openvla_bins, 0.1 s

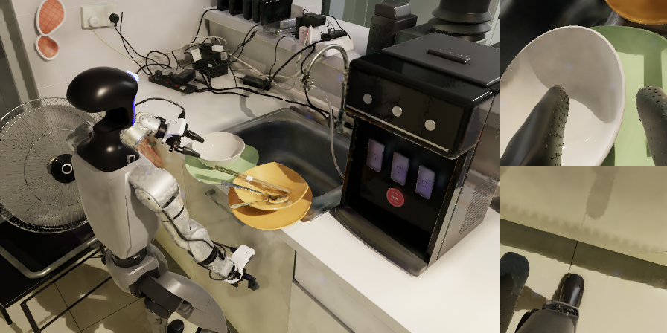R -16 363 1355, 37 46 80, 80 27 -53, 77. L -154 -58 1282, 87 37 33, -22 89 -40, 39. Camera 784, 0 -83 -56

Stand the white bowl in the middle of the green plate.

128 128 128 128 128 128 253 127 126 127 128 129 126 131
